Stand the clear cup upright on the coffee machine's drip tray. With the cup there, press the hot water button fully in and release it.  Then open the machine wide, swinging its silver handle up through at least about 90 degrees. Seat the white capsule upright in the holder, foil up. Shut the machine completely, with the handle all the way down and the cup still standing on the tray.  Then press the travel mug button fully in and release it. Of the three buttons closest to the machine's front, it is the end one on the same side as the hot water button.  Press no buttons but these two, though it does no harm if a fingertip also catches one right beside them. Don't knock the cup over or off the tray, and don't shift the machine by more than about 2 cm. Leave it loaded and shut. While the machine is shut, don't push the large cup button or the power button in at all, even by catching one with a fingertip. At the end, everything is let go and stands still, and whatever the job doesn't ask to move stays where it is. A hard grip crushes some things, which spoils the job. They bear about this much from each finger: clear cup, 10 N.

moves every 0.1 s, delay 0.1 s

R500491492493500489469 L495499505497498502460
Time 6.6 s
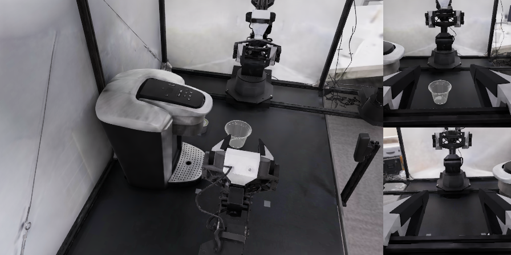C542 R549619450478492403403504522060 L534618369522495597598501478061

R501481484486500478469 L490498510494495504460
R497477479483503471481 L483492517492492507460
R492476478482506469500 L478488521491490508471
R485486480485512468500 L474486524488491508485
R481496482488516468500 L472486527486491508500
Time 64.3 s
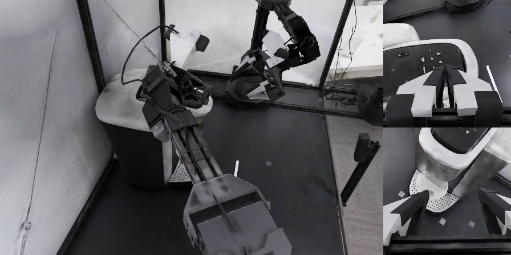C542 R533623425413549491474470592060 L503610407526560576590514458000

L502486497503500501500
L502486497503501501500
L503486497503501501500
L502485498504500500500
L502485498504500500500
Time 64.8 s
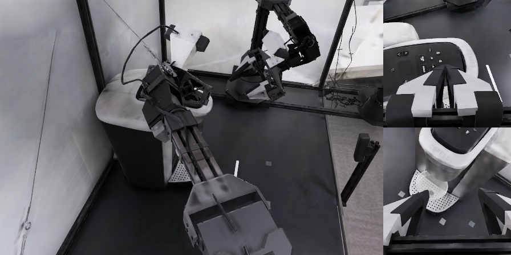C542 R533623425413549491474470592060 L503610406526561575590514458000

L503485498504500501500
L502486498504500501500
L502485498504500501500
L504490506504500500500
L505494513503500500500
L507498518
L507498519503500501500
L505492513504499501500
L504491511504499501500
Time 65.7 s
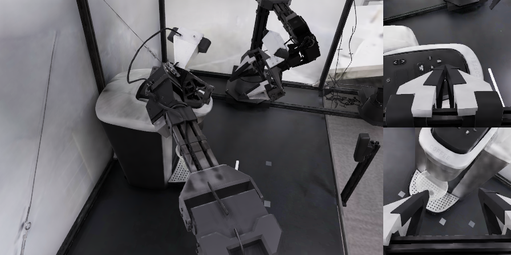C542 R533623425413549491474470592060 L504615413526561575590514458000

L504490511504499501500
L504491512504499501500
L504489508504500501500
L503487506504500501500
L502487506504500500500
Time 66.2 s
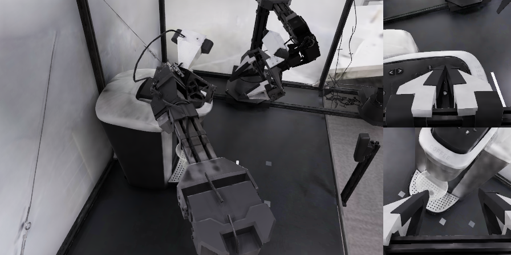C542 R533623425413549491474470592060 L505618418525562575590514459000

L502486506504500500500
L503486506504500500500
L504486506504500500500
L503486505504500501500
L503484503504500501500
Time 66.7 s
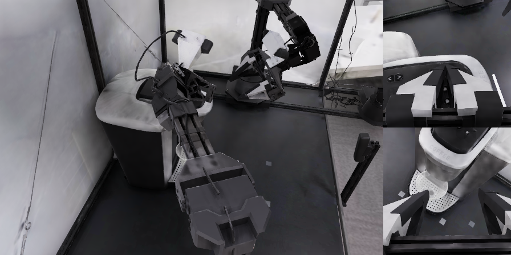C542 R533623425413549491474470592060 L506620420525562574590513459000

L501483501504499501500
L502482500505499500500
L501481500505500501500
L501482499504500501500
L502483498504500500500
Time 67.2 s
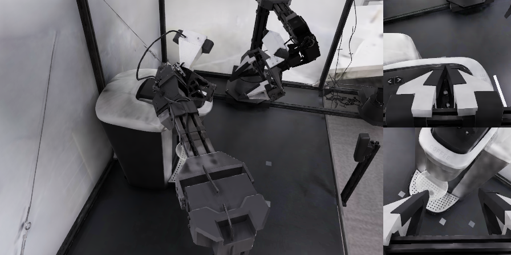C542 R533623425413549491474470592060 L506620421524562574590513459000

L502482498504500501500
L502483499504500500500
L502483499504500500500
L502482498505501500500
L502483499504500500500
L501483499504500501500
L502482498504500501500
L502483498504500500500
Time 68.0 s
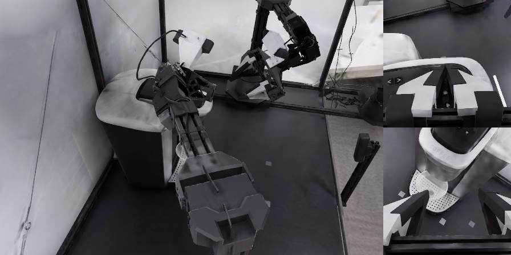C542 R533623425413549491474470592060 L506620421524562574590513459000

L502483499504500500500
L502482498504500501500
L502482498504500501500
L502483499504501500500
L502482499504500500500
L501482498505500500500
L501481498505500501500
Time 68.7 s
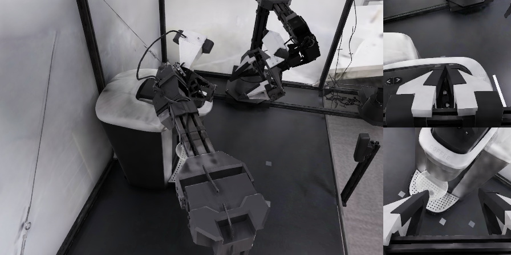C542 R533623425413549491474470592060 L506620421524563574590513459000

L501482498505500501500
L501482498504500501500
L501482498504500500500
L501481498504500501500
L502486498504500501500
L501488498505500501500
L502488498504500500500
L502491497504500500500
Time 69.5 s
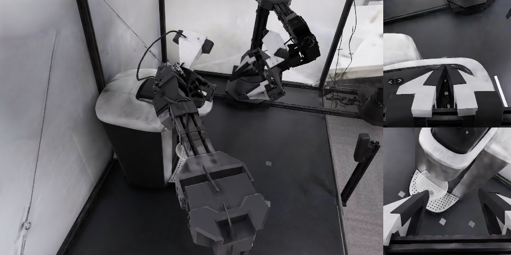C542 R533623425413549491474470592060 L506620422524562575590514460000

L503493497504501500500
L502492497503501500500
L502491497503500500500
L502493497503500500500
L502493497
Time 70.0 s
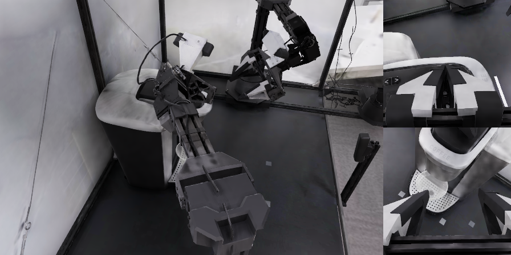C542 R533623425413549491474470592060 L506622422524561575590514459000

L501495496
L502498496
L502497496
L500500500500500500500
L500500500
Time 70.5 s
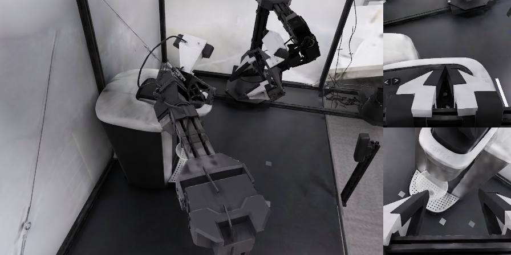C542 R533623425413549491474470592060 L506622422524560576591515460000

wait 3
L501486499500500500540
L500472498500500500540
L496463486501501501540
L489455476504500502532
L485461466505498501518
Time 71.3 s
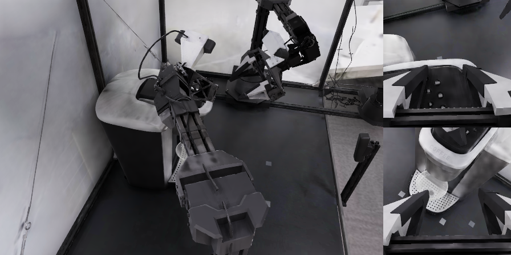C542 R533623425413549491474470592060 L506620420526564572590511457054

L487465464506498501508
L491474466505499501500
L494481473504500501500
L496483477504500501500
L497484479504500500500
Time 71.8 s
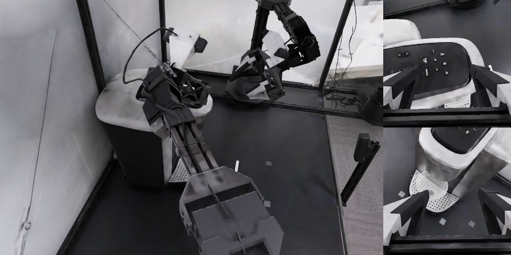C542 R533623425413549491474470592060 L502614409525562574590513459060

L497484482504500500500
L497484484504500500500
L498484486504500501500
L499485486504500501500
L499486486503500501500
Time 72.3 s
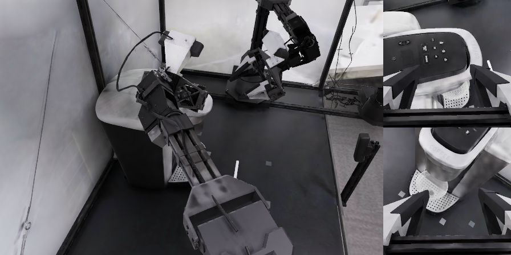C542 R533623425413549491474470592060 L500613404525562574590513459060

L499486487503500501500
L499486490503500501500
L500486492504499501500
L501486494504500501500
L501486494504500501500
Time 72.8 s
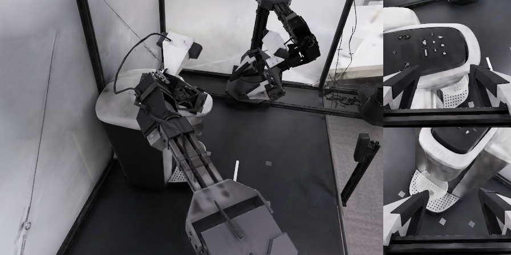C542 R533623425413549491474470592060 L499613402525563574590512459060

L501486495504500500500
L501487495504499500500
L501486495504499501500
L501487495504499501500
L501487495504500501500
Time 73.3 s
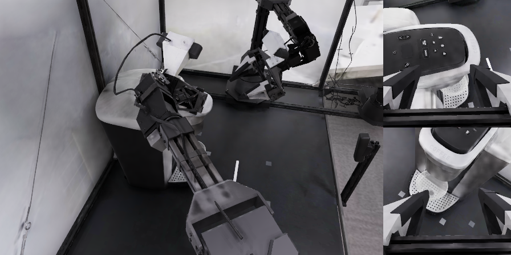C542 R533623425413549491474470592060 L499613402525562574590512459060

L501487495503500501500
L502486495503500501500
L501487495504500501500
L501486495504500501500
L501487496504500501500
L500487495503499501500
L501486495504499501500
L501486495504500501500
L501486495504500501500
L501487496503499501500
L501487496503500501500
L501487496504500501500
L501486495504500501500
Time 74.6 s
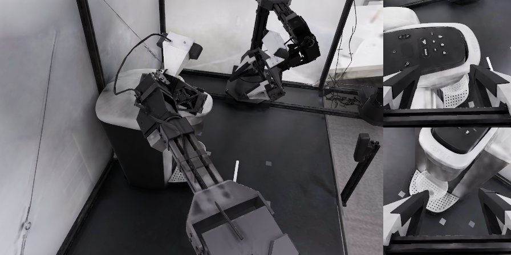C542 R533623425413549491474470592060 L499613402525562574590513459061

L502487496504500500500
L501486495504500500500
L501486495504499501500
L500487496503499501500
L500487495503499501500
L502486495504500501500
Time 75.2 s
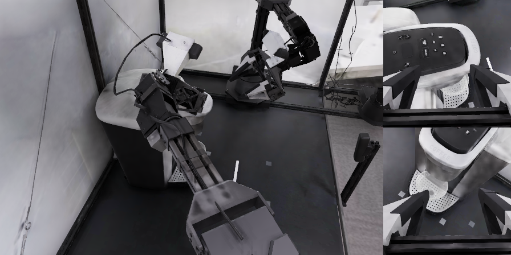C542 R533623425413549491474470592060 L499613402525562574590513459061

L502487496504500501500
L502487496503500501500
L502487496503500501500
L501487495503500501500
L502486496504500501500
L501486496504500501500
L502486496504500501500
L502486496504500500500
L502486496504500500500
L501486496504500501500
L501487496504500501500
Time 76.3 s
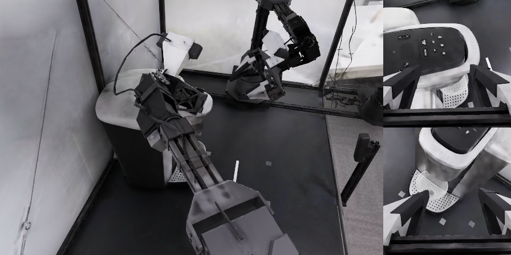C542 R533623425413549491474470592060 L499613402525562574590512459061

done
